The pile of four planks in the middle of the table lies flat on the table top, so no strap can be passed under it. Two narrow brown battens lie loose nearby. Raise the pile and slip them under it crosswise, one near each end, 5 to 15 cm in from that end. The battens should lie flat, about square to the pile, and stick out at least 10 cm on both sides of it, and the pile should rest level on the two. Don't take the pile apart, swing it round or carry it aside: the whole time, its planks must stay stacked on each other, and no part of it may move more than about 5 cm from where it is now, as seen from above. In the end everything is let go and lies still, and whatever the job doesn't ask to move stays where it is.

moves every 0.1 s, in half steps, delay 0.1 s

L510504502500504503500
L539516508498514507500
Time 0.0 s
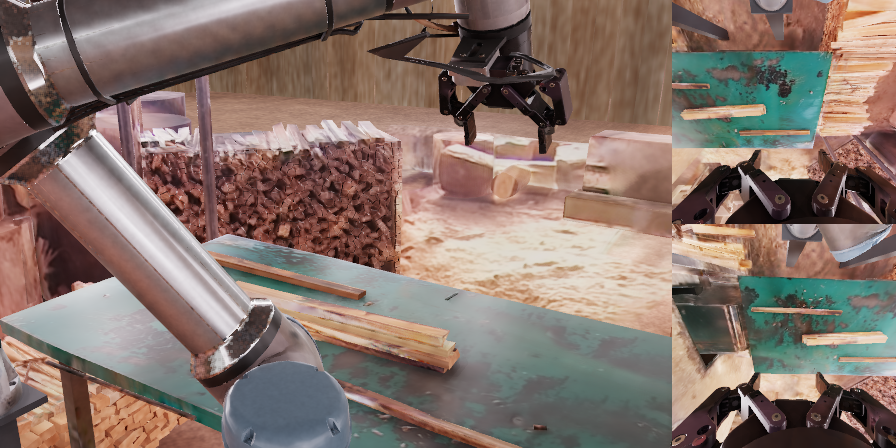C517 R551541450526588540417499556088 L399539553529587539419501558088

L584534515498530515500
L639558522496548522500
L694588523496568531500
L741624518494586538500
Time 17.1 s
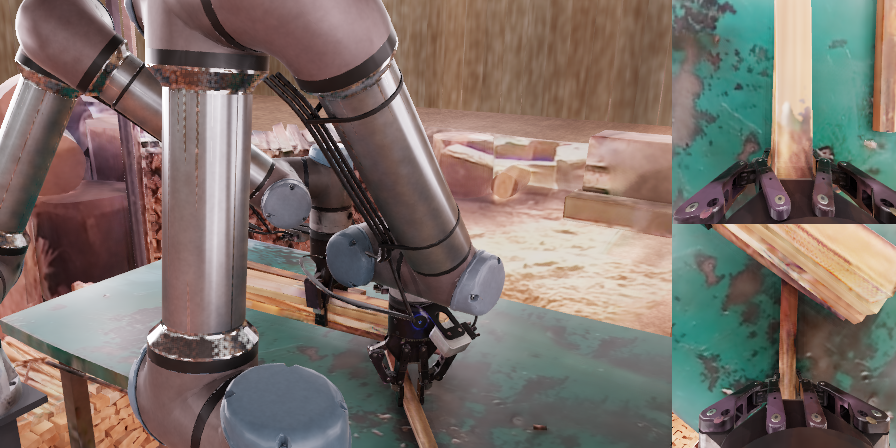C517 R526642469500600500600500507027 L496636529500600500552500585060

R476502527500532500490
R475502529500534500490
R478502523500528500490
R476502524500530500490
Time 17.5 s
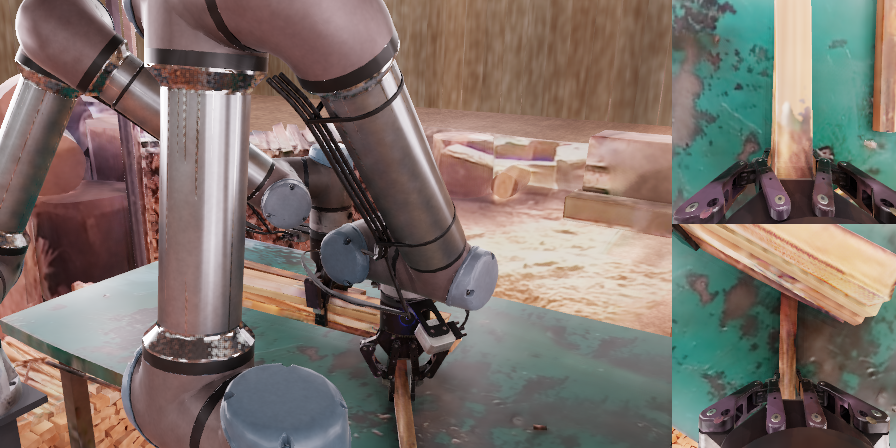C517 R523643473500600500600500493027 L496636529500600500552500585060

R476502524500530500490
R478502523500530500490
R479502524499530501490
R479502524499528501490
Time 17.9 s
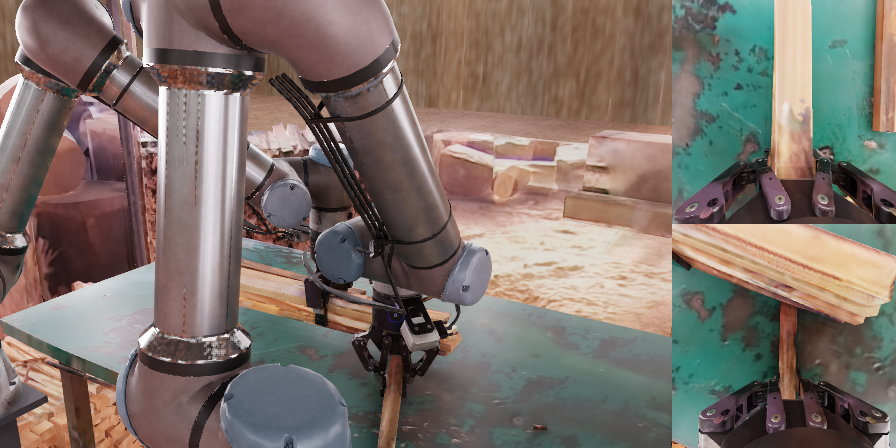C517 R520643475500600500598500481027 L496636529500600500552500585060

R479502522499526501490
R481502520500524500490
R481502517500522500490 L500502500
R482502516500520500490 L500504500
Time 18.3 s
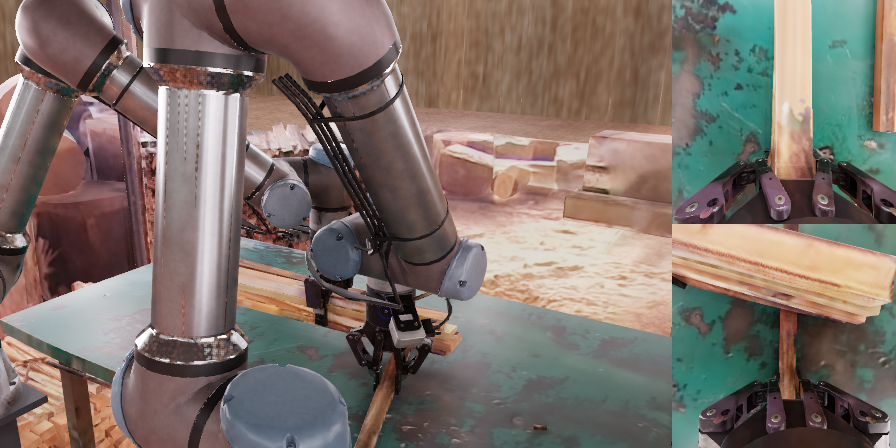C517 R518643478500600500595500470027 L496636529500600500552500585060

R485500516500518500490 L500508500499500499490
R487500515500516500490 L500510500
R488500514500516500490 L500510500
R488502511500514500490 L499512501
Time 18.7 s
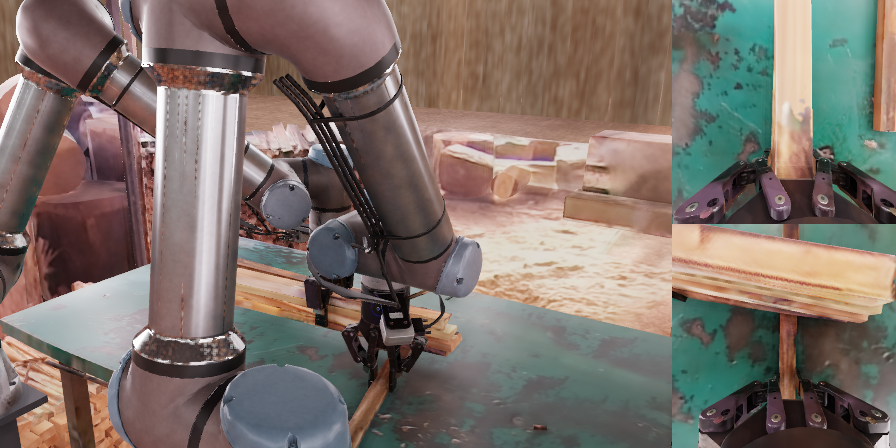C517 R516643480500600500593500462027 L496637529500600500552500585060

R491502508499512499490 L499510501
R493502507499510499490 L499510501
R493502507500508500490 L499510501499498499490
R493502507500508500490 L499510501
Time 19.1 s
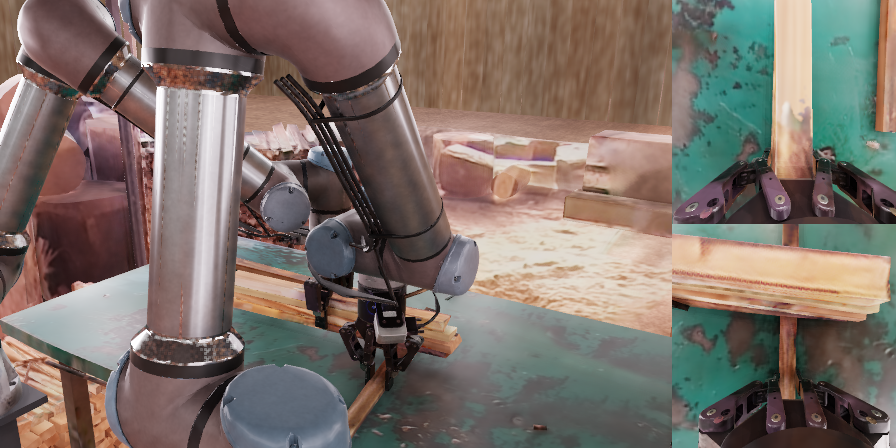C517 R515643481500600500590500457027 L496638529501600500552500585060

R493502507499508501490 L499512501
R493502507499508501490 L499512501
R493502507499508501490 L500512500
R493502507500506500490 L500512500499500499490
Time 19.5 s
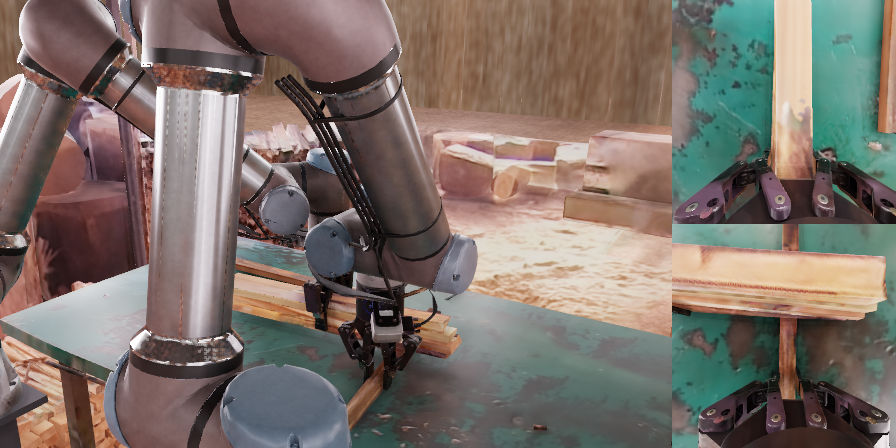C517 R515643482500600500589500454027 L496639529501600499551500586060

R493500507500506500490 L500510500
R493500507500506500490 L499510501
R494500505500508500490 L499510501
R494502505500508500490 L499510501
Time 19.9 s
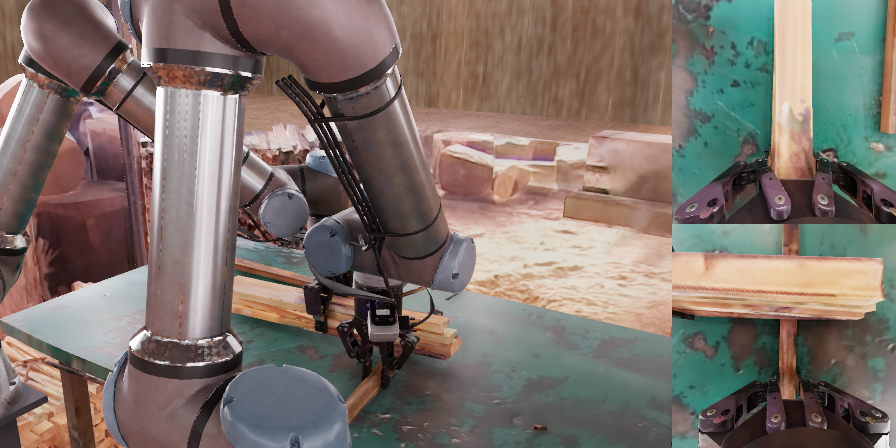C517 R514643483500600500588500452027 L496640529502600499551500586060

R493502504500508500490 L499510501499500499490
R493502504500506500490 L499510501
R494502505 L501510501
R496502504 L500508500
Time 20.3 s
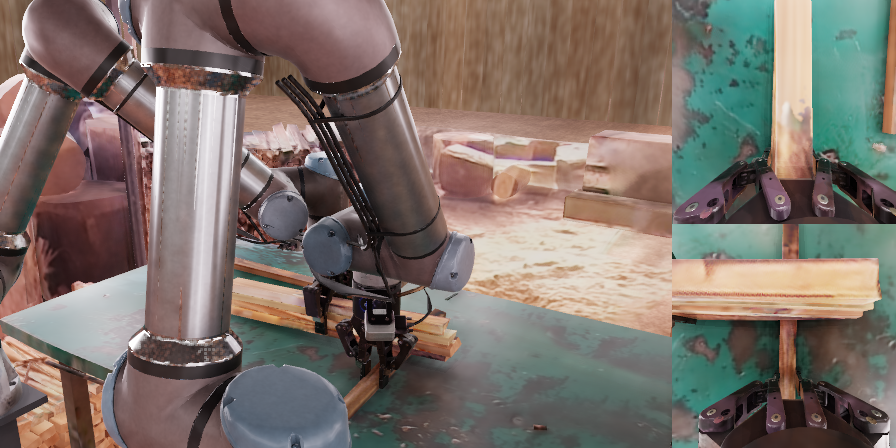C517 R513643483500600500586500449027 L496641529502600499552500586060

R497500503 L500506500
L499504501
L499504501
hold
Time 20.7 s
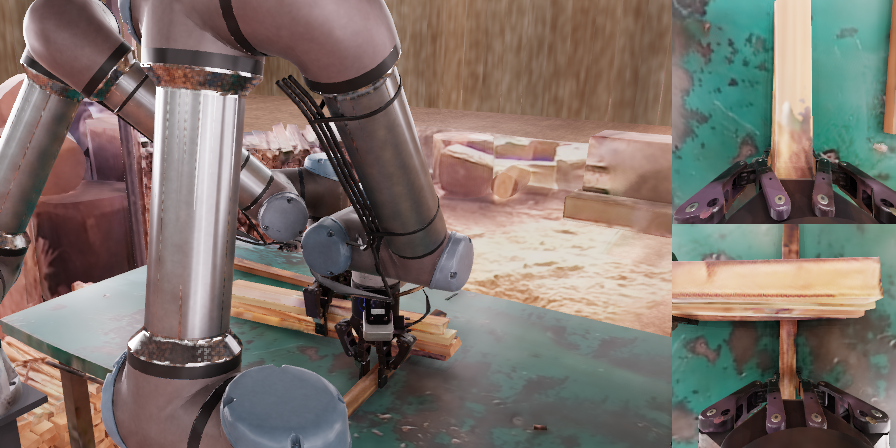C517 R513643484500600500586500449027 L496641529503600498552500586060

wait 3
R500500500500500500530 L500500500500500500528
R500500500500500500530 L500498500500500500528
R500498500500500500530 L500496500500500500528
R500494500500500500530 L500494500500500500528
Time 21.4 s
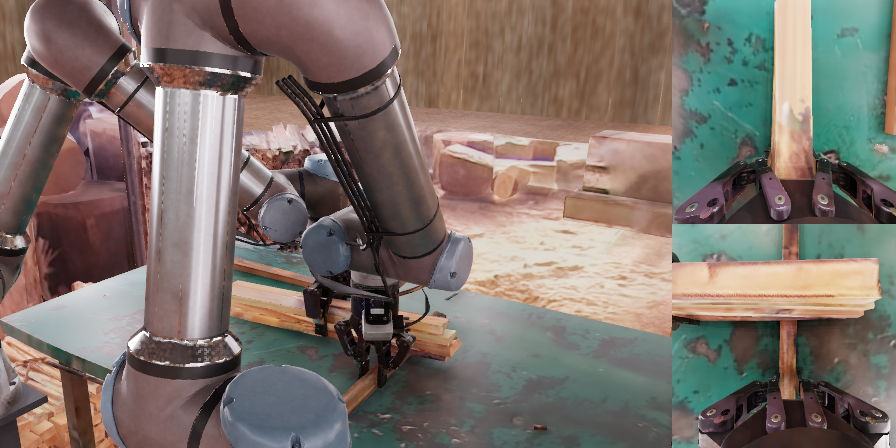C517 R513643484500600500586500449027 L496641529503600498552500586062

R500482500500500500529 L500482500500500500524
R500472500500500500515 L499470501500500500507
R500462500 L500458500
R500458500 L501454501
